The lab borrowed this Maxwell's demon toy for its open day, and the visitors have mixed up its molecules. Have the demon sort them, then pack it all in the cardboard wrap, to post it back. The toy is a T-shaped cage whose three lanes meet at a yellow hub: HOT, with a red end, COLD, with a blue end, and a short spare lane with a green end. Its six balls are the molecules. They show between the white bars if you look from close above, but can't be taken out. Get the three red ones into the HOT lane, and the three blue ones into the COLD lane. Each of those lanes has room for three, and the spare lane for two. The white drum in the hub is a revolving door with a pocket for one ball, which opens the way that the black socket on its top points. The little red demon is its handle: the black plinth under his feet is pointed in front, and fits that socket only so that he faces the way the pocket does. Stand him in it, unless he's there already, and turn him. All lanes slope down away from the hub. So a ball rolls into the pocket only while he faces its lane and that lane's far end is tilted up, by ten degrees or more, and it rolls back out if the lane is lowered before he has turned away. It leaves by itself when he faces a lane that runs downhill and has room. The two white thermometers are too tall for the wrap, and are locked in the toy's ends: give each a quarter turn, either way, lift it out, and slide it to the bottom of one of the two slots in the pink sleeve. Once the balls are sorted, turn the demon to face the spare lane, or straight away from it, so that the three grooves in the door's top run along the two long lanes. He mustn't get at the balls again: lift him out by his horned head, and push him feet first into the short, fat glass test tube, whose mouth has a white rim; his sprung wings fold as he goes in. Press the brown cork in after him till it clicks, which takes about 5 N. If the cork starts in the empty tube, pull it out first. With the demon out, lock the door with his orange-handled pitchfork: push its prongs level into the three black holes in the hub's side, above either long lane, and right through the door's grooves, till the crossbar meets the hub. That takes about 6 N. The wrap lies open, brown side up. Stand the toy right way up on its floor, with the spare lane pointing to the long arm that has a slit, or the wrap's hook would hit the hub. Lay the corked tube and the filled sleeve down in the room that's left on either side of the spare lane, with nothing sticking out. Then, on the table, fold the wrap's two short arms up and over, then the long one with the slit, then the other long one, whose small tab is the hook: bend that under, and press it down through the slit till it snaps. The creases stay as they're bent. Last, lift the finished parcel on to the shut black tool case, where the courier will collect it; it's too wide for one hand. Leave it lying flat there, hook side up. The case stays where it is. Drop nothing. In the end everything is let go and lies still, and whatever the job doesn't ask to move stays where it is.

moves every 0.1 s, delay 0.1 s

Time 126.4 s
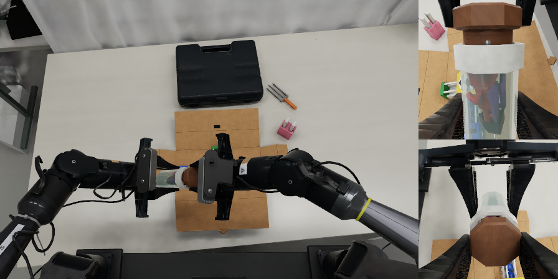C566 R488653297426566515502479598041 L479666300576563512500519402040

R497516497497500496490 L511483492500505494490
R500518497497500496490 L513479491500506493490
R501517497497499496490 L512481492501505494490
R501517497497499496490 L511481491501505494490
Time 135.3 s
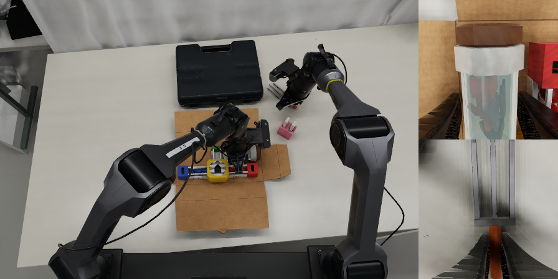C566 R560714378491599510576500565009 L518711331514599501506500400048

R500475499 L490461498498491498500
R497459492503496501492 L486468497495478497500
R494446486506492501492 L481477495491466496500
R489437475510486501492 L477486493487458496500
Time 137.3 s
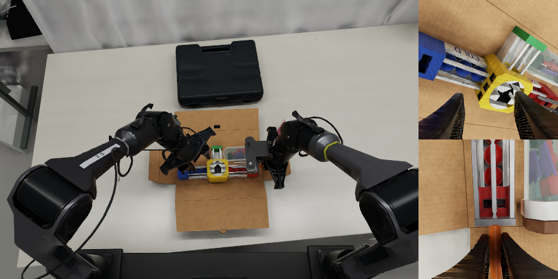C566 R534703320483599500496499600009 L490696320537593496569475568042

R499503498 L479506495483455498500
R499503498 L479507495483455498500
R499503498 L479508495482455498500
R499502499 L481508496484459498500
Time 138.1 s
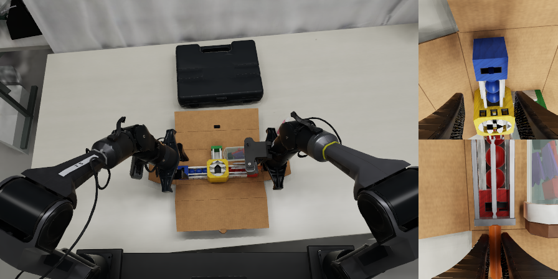C566 R534703319483598499496500600009 L480699318541591500499501600042

L497501500498497500500
L497501499
L497501499
L498501499
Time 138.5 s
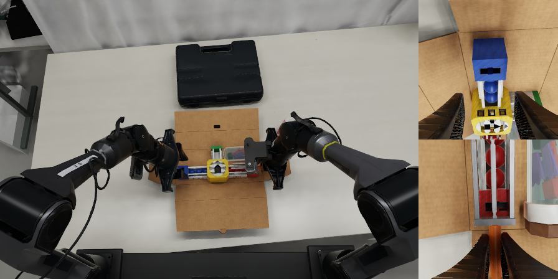C566 R534703319483598499496500600009 L479699318542591501497501600042

L498501499
hold
hold
hold
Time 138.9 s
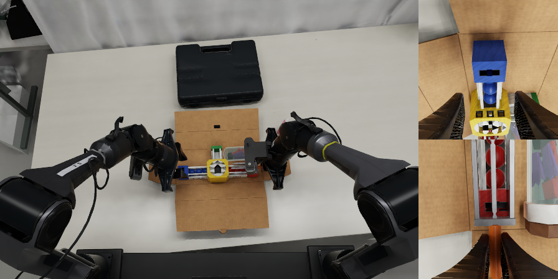C566 R534703319483598499496500600009 L479699318541591501496501600042

hold
L500504500500500500468
L500507500500500500468
L500510501500500500482
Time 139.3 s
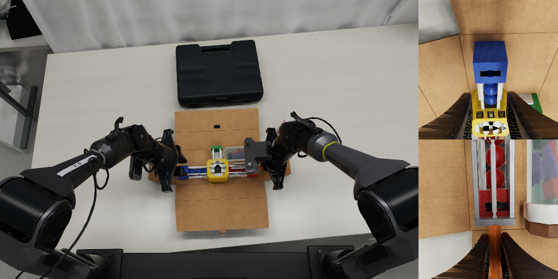C566 R534703319483598499496500600009 L479700318542591500495502600013

L500513501
L500514502
L500514502
L498514498499501501500
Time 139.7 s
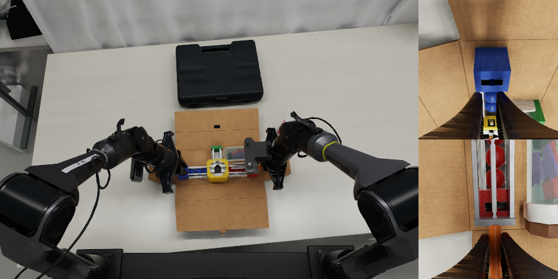C566 R534703319483598499496500600009 L479703318542591500495502600011

L496514494498501502500
L495514491497501503500
L494515490496501503500
L493516488495501503500
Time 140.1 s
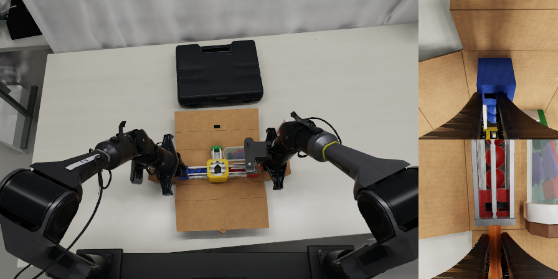C566 R534703319483598499496500600009 L478706317541591499495503600011

L492519484494502504500
L492519485494502504500
L493518486495502504500
L493517486495502504500
L493517486495502504500
L492517487495502504500
L492517487495502504500
L492517487495502504500
L493517487495502504500
R500502500 L493517487495502504500
R499503501 L493517487495502504500
R497503500 L493517487495502504500
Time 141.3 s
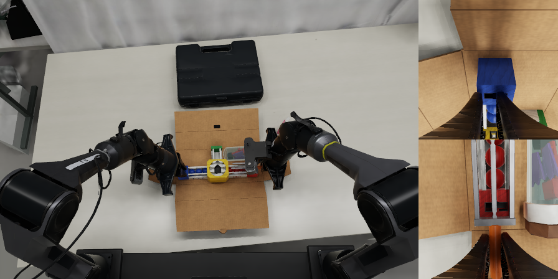C566 R534704319483598499496500600009 L478706317541591499494504600011

R495502501 L492517487495502504500
R494500501 L492517487495502504500
R494500502 L492517487495502504500
R494500501 L493517487495502504500
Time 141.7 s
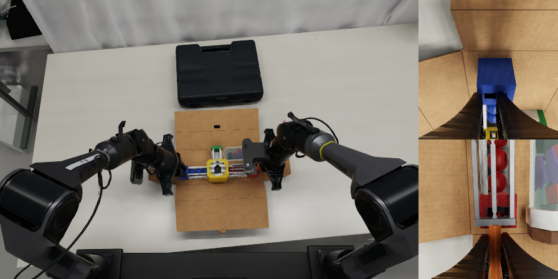C566 R532704319483599499495501600009 L478706317541591499494504600011

R494500501 L493517487495502504500
R496500501 L493517487495502504500
R496499501 L492517487495502504500
R497499501 L492517487495502504500
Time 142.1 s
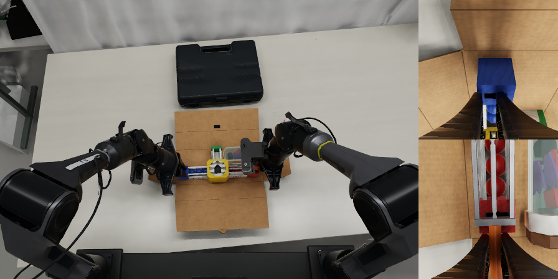C566 R531704319483598499497501600009 L478706317541591499494504600011

L492517487495502504500
L493517487495502504500
L493517487495502504500
L492517487495502504500
L492517487495502504500
R492500501 L493517487495502504500
R485499501502499501492 L493517487495502504500
R480498502 L493517487495502504500
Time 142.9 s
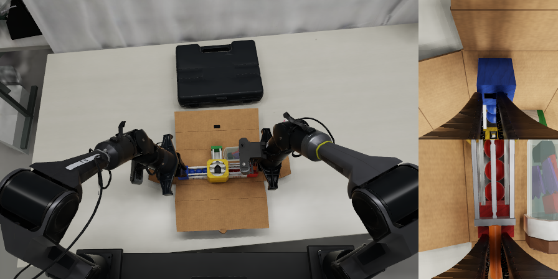C566 R529704319483598499496500600009 L478706317541591499494504600011

R478497503503500502492 L492517487495502504500
R478497504502500502492 L492517487495502504500
R479497503 L492517487495502504500
R480496504 L493517487495502504500
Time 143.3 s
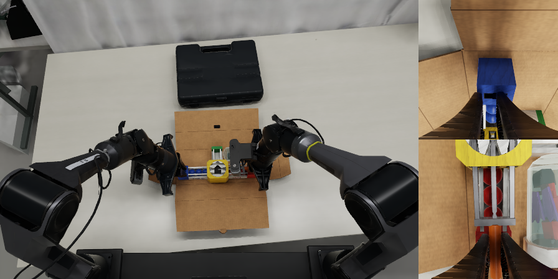C566 R523704319482598500495499600009 L478706317541591499494504600011

R480496503 L493517487495502504500
R480496502 L493517487495502504500
R480496502502501502492 L493517487495502504500
R481496501 L493517487495502504500
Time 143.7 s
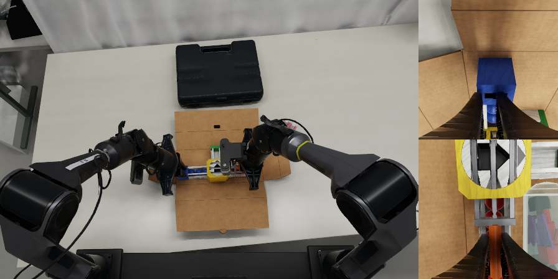C566 R517704319481598500496499600009 L478706317541591499494504600011

R480496501 L493517487495502504500
R478494503502500502492 L493517487495502503500
R478493504503499503492 L494516487495502503500
R480493504503499504492 L494516487495503504500
